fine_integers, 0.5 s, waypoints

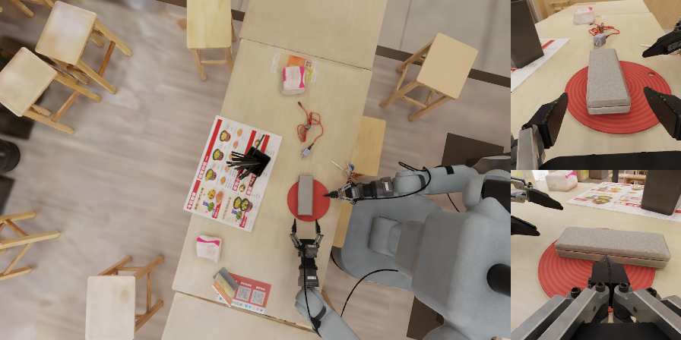R 376 -109 50, 87 36 -34, 38 -92 -1, 0. L 430 2 55, 22 -92 -34, -97 -23 0, 78. Camera 649 -46 1142, 2 -8 -100, -97 -26 0
37633,-10944,5007,-23549,-4597,-16510,0,42982,207,5471,16587,-13084,11672,7845

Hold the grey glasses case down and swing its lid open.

37892,-10824,4666,-23575,-4692,-16425,0,42925,-372,4561,16493,-13165,11645,7756
